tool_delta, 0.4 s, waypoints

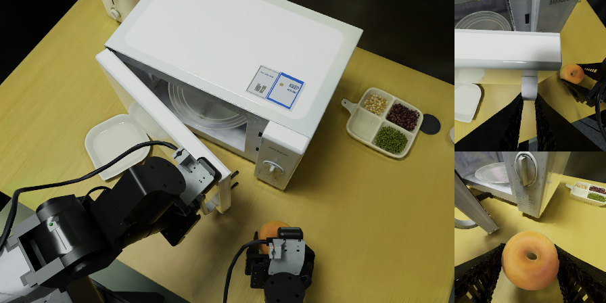R 98 685 97, 3 52 85, 100 -1 -3, 74. L -52 570 151, 46 78 42, 68 -1 -73, 20. Camera 765, 0 93 38, 100 0 0

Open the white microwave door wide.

R500500500500500500498 L470496478491496514480
